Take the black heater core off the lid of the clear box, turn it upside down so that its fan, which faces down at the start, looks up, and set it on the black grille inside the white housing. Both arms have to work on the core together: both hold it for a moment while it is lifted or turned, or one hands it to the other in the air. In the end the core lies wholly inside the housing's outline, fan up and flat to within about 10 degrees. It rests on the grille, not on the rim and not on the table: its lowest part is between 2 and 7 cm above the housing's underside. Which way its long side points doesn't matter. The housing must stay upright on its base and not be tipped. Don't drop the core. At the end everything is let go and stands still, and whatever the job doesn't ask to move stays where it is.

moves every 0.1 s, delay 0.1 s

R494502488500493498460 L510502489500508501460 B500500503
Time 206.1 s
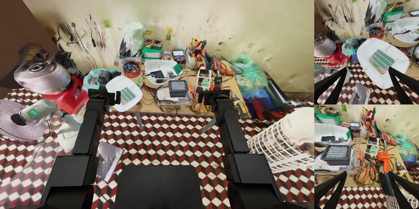C558 R573632350510554583599487496099e578608232 L435631350490553584599517502099e429608232

R487504476500486497460 L520504478500515503460
R493504478500490497460 L513504479499511504460
R493504477500490496460 L510505477499511504460
R483500477501485497460 L518501477501516504460
R488499480501488497465 L513499481501512503466
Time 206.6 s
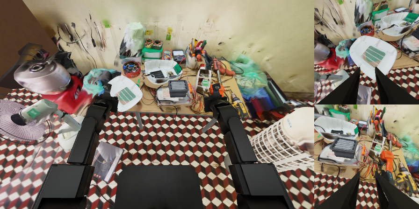C558 R568634342498554584598484513026e583607225 L443633343504553584597520483025e425607226

R492505476499489496484 L512505476499512504486
R485502475500485497500 L520502476500516504500
R488499480501489498500 L513501480500512503500
R491504477500489497500 L512504478499512503500
R483503474501485497500 L519503475500516504500
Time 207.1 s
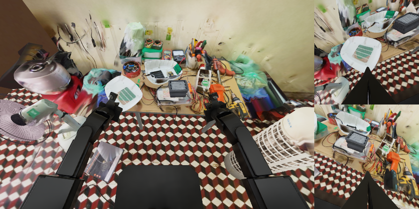C558 R564636332484555582593479532000e591604217 L451635333520554582590524463000e418604219

R489502478500489497500 L513503479500512503500
R491505476499489496500 L513504478499512504500
R484502474500485496500 L519503475500516504500
R488501479500488497500 L514502480500512504500
R490505476500488496500 L512506477499512505500
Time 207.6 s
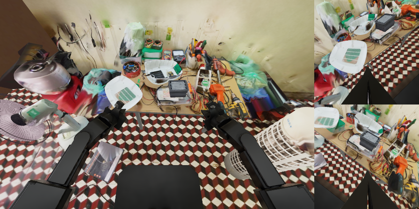C558 R558637322470556577583476550000e598600213 L460637323536555576578527443000e412601217

R485503474500485496500 L519504475500517505500
R489504477499489496500 L513504479500513504500
R490504476500488496500 L512505478500512504500
R484503473501484497500 L518505473500516504500
R489504476499488497500 L514504477499512504500
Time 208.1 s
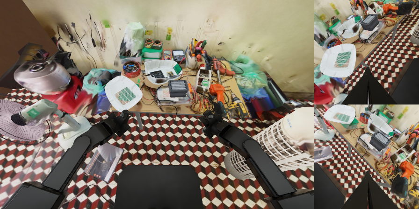C558 R552639312458557570571472565000e604596210 L469639314549556566562530428000e407598216

R491505476499489496500 L512504478499512505500
R484503472500485496500 L519504474500517504500
R488503476500488497500 L514503479500513503500
R489505475500488497500 L511503481500512504500
R486504472500485496500 L517503476501516505500
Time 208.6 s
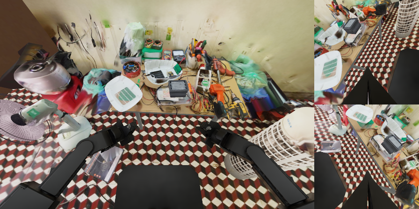C558 R548641302449560561555469577000e610591209 L477642303560560553544531416000e403596217

R489504475499488497500 L513502481501512504500
R489503475500488497500 L514499485501512503500
R485504471500484496500 L518500480501517504500
R488503475499488498500 L513500485502513503500
R491503478499490498500 L511500487502511503500
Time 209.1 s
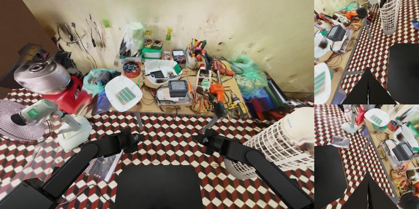C558 R542644291440563549536467587000e614588210 L486644292568563538521532408000e402595220

R490503477500489497500 L510502484501512504500
R488503475500487497500 L513500483501513503500
R492501483500492499500 L506498492502507502500
R494501486500494499500 L504499494501506502500
R494501486500493498500 L504500493501507503500
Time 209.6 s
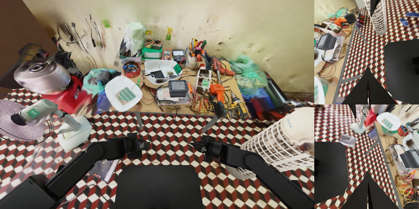C558 R539645284436565541523466591000e616586211 L492645285571565527506533406000e402595224

R494501485499492498500 L505500493502507502500
R495500488500494499500 L504498495502506502500
R496499491501495499500 L503499495501505502500
R495499491500495499500 L503498497501505501500
R495499490500494499500 L503499496501505502500
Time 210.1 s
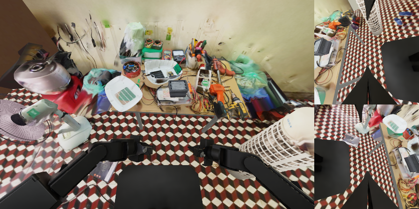C558 R537646279434567535515466593000e617586211 L495646281572566521497533406000e402595226

R496499492501495499500 L503500496502505502500
R498498495501496499500 L502499498502503501500
R498498497501497499500 L501497500
R498498498 L500497501
R499498499 L500497501
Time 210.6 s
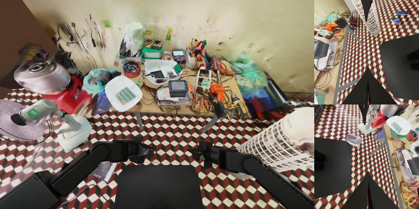C558 R536647277434568532511467594000e617585211 L496647279572567518493533406000e402595227

R499497500 L500497501
R499497500 L500497501
R499498500 L499498501
L499498501
hold
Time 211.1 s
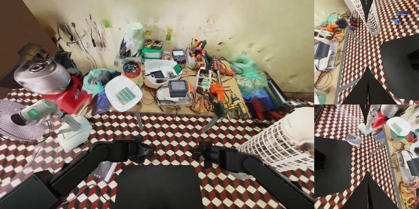C558 R535646277434568532510466593000e618585212 L496646279572567519493534406000e402595227

hold
L498500500
L498501500
hold
hold
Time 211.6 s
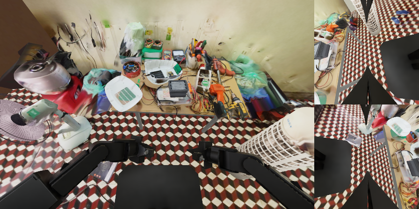C558 R535646277434568532509466593000e618585212 L496646279572567519492534406000e402595228

hold
B505499501
B509497502
B514495502
B518493503
B520492503
B520492503
B520492503
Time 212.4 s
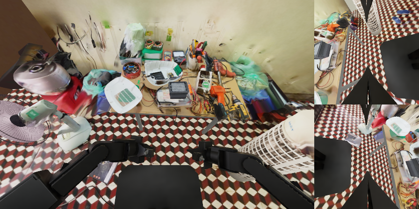C558 R540645278433568531508466594000e623584214 L501644280572567519493534406000e407593227

B520492503
B520491504
B520491504
B520491503
B520491503
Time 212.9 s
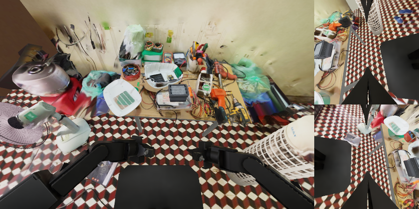C559 R540644279433568530507466594000e624583216 L500644280571567520494534406000e407593226

B520492503
B520492503
B520492504
B520491504
B520491503
